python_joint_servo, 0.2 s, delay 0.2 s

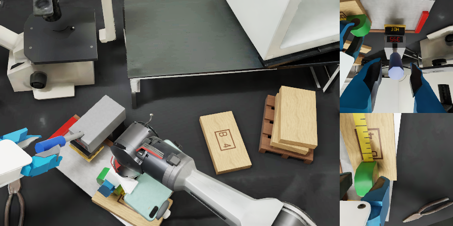R joints 48 109 -94 1 70 -50, 327 42 89, 12 16 -98, -78 63 1, 49. L joints 17 75 -67 -42 65 27, 376 166 205, 54 -52 -67, 70 72 0, 40. Camera 3 5 918, 50 -12 -85, -15 -99 6
right.servo_j([0.831, 1.899, -1.648, 0.013, 1.219, -0.865])
right.gripper.move(0.049)
left.servo_j([0.305, 1.308, -1.177, -0.727, 1.132, 0.466])
left.gripper.move(0.040)

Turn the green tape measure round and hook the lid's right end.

right.servo_j([0.828, 1.940, -1.634, 0.021, 1.163, -0.879])
right.gripper.move(0.050)
left.gripper.move(0.042)
